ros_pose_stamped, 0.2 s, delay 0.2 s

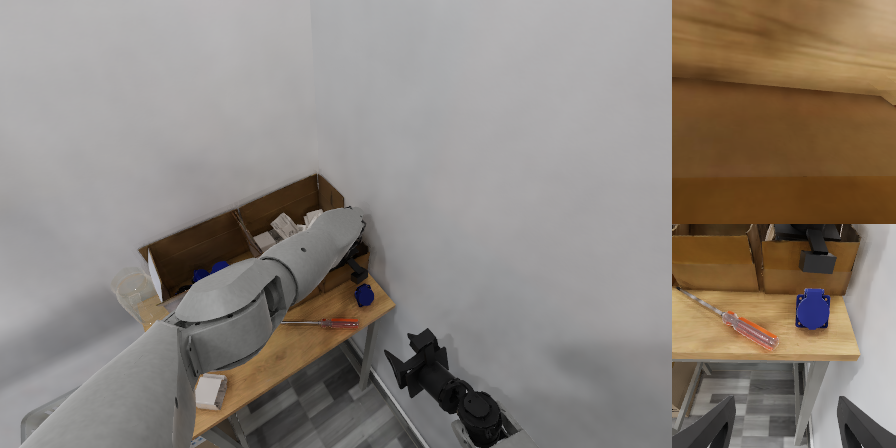R 445 -79 107, 76 49 -42, 55 -84 1, 63. L 708 80 24, 3 24 -97, -67 72 16, 1. Base. Camera 158 58 836, 67 1 -75, 1 -100 0
right_pose: {position: {x: 0.4447, y: -0.0788, z: 0.1072}, orientation: {x: -0.807, y: -0.241, z: -0.517, w: 0.151}}
right_gripper: {position: 0.0633}
left_pose: {position: {x: 0.7076, y: 0.0797, z: 0.0238}, orientation: {x: -0.356, y: 0.926, z: 0.106, w: 0.058}}
left_gripper: {position: 0.0008}
base: {forward: 0.0000, left: 0.0000, turn_left: 0.000}

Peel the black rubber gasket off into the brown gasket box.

right_pose: {position: {x: 0.4448, y: -0.0787, z: 0.1073}, orientation: {x: -0.807, y: -0.241, z: -0.517, w: 0.151}}
right_gripper: {position: 0.0642}
left_pose: {position: {x: 0.7059, y: 0.0751, z: 0.0446}, orientation: {x: -0.356, y: 0.927, z: 0.108, w: 0.057}}
left_gripper: {position: 0.0000}
base: {forward: 0.0000, left: 0.0000, turn_left: 0.001}
